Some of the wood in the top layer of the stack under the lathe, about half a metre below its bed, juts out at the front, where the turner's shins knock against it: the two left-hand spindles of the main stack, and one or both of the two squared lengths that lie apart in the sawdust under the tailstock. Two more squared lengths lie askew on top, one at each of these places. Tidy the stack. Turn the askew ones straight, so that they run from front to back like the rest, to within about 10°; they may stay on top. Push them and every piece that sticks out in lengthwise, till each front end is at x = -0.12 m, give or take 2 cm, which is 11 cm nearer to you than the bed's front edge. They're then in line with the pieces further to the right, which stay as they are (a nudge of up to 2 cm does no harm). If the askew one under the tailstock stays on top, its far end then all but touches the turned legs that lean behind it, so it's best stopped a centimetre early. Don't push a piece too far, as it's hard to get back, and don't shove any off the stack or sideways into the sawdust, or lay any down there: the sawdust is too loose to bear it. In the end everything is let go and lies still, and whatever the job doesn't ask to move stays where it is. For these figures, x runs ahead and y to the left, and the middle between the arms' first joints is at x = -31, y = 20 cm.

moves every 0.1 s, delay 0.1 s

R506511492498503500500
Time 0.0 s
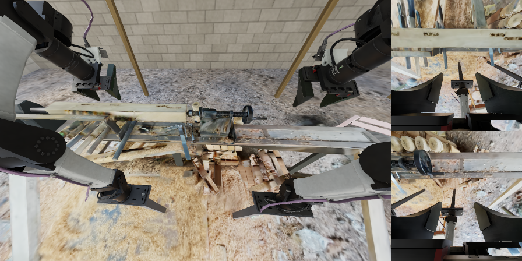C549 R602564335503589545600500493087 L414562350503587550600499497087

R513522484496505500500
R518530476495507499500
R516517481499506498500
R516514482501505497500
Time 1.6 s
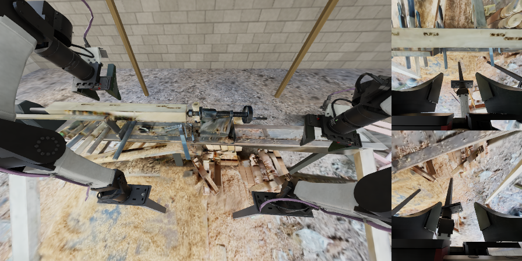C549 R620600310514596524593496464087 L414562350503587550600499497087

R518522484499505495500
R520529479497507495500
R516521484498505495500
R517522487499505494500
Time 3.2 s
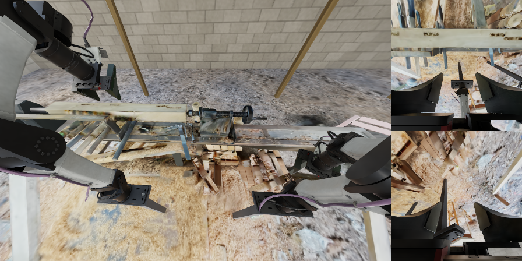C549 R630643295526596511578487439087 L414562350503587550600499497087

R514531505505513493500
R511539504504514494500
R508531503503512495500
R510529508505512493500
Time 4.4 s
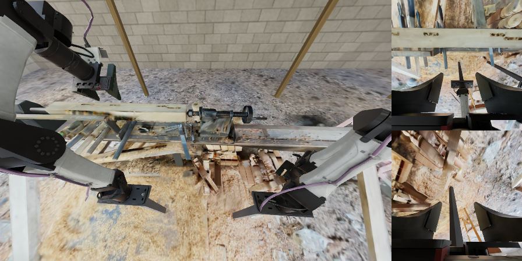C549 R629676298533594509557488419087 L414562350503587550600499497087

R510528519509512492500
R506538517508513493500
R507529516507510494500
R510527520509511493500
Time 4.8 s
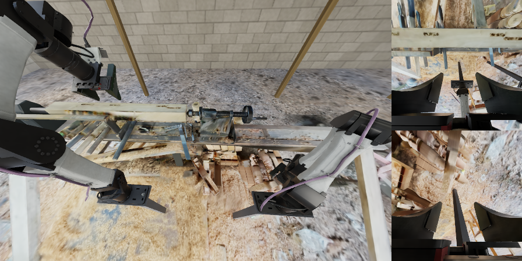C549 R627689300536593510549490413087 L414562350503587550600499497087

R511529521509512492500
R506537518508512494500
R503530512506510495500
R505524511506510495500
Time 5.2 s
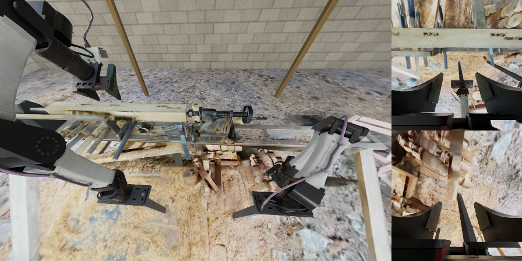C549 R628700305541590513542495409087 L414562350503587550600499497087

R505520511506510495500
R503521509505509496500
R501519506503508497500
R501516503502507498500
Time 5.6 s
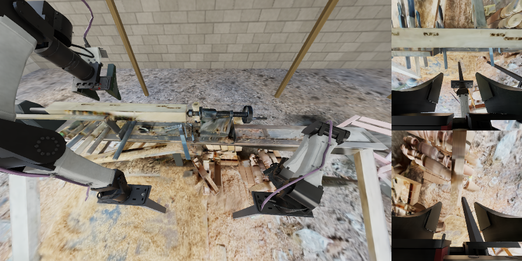C549 R628706308544588515535499406087 L414562350503587550600499497087

R502513503502506498500
R501512501501505498500
R499512500500504498500
R499512500500504499500
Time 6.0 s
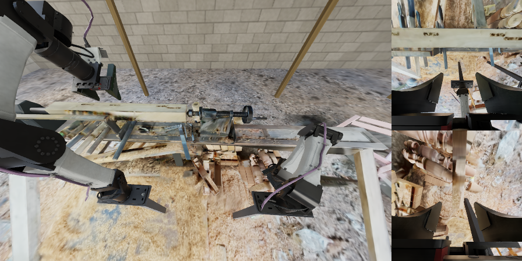C549 R629709310545588516532501405087 L414562350503587550600499497087

R499511499500504499500
R500509498500504499500
R500507497499503499500
R500505497
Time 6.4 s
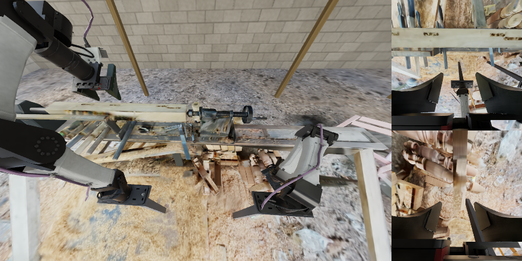C549 R628711310546587516530502405087 L414562350503587550600499497087

R500504498
R499504497
R499503497
R499503496
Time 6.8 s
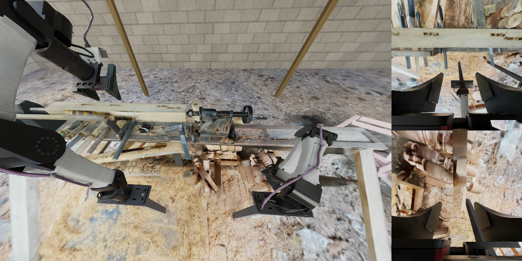C549 R629712310546587516530502404087 L414562350503587550600499497087

R499502497
R500502497
R499501498
hold
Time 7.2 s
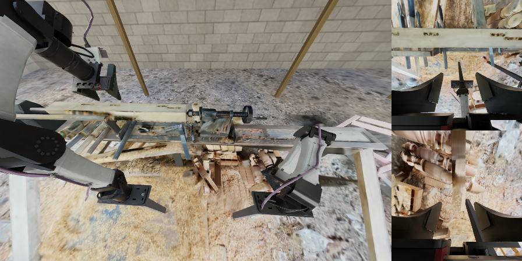C549 R629712310547587515528501404087 L414562350503587550600499497087

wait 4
R509511501
R518523503499499503500
R520526502498498504500
R521529500498497505500
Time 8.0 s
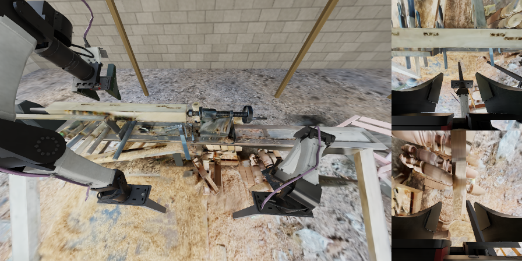C549 R634717312549586514526501404087 L414562350503587550600499497087

R516531499497495506500
R508529497497494507500
R508531498497494507500
R511532501498495506500
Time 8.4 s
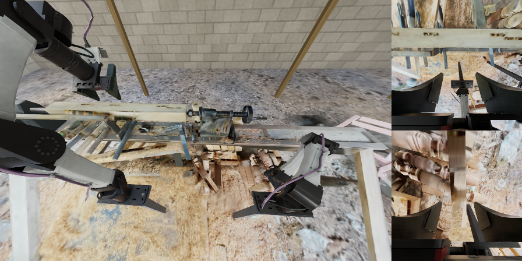C549 R641726313547587513527500404087 L414562350503587550600499497087

R511537501498495505500
R511538501499496505500
R508537500499496505500
R509537500499496505500
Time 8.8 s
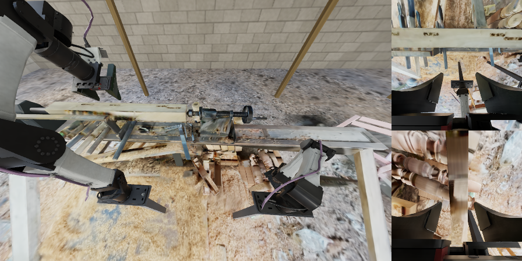C549 R647738315546588513527500404087 L414562350503587550600499497087

R508534500499496505500
R508531500499496505500
R503521499499496504500
R501516498499497504500
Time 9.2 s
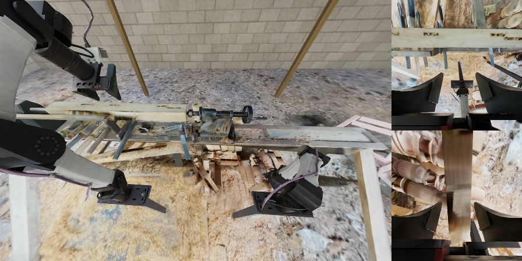C549 R651748316546588513528500404087 L414562350503587550600499497087

R500514498500497504500
R500511499500497504460
R499507498500497503460
R497503497500497503460
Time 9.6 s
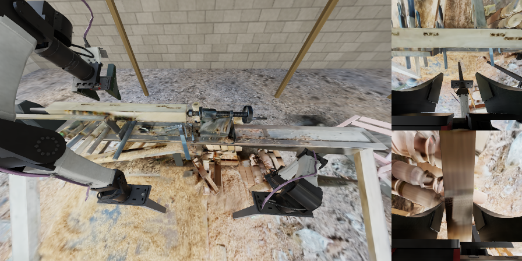C549 R652750316545589512528499404057 L414562350503587550600499497087

R497503498501497503460
R497503498501497503460
R497503498501497503460
R500496500501497501490
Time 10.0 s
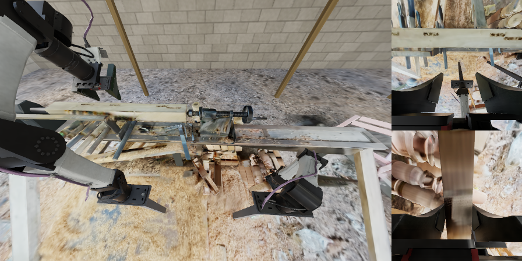C549 R652751316544589512528500404057 L414562350503587550600499497087

R502489502501497498490
R503482502501497495490
R506474505503498492490
R510475509503499492490
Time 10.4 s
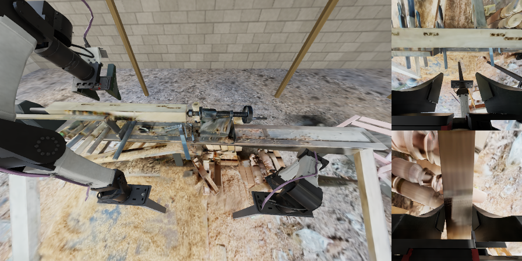C549 R648750313543589513530500405057 L414562350503587550600499497087

R519476515504500491490
R528477522505500490490
R530477524506500490490
R530477524506500490490
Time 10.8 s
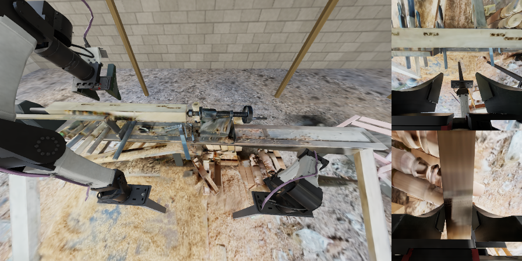C549 R646750311542590512530499405057 L414562350503587550600499497087

R530477524506500490490
R531478525506500490490
R532480526506501490490
R528484522506501491490
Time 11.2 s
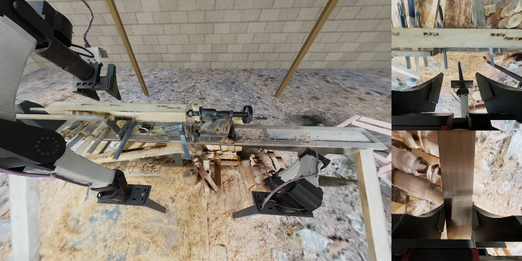C549 R647747312543590513531499405057 L414562350503587550600499497087

R521489516504501492490
R511495508502501495490
R502500500
R498503497
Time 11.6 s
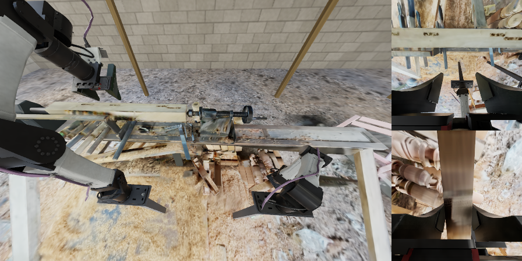C549 R653744317549585516531500405057 L414562350503587550600499497087

R498503497
R497503497
R494503498500493501490
R490503499500484501490
R486503501500477502490
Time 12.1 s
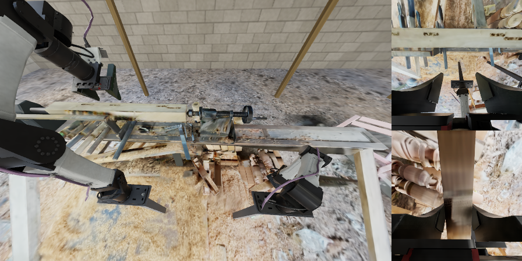C549 R653744317550585516532499405057 L414562350503587550600499497087

R482504502501472502490
R478505500500470503490
R477506498501469503490
R476507497501469503490
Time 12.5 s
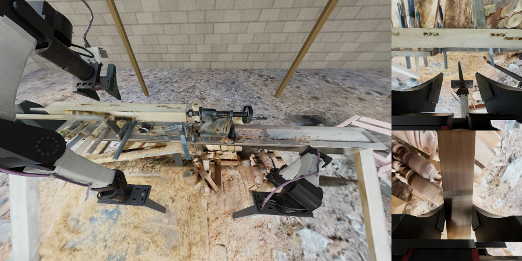C549 R651743319544585528556498417057 L414562350503587550600499497087

R474507497501468503490
R472509497501468504490
R469510497501467505490
R467511496502467505490
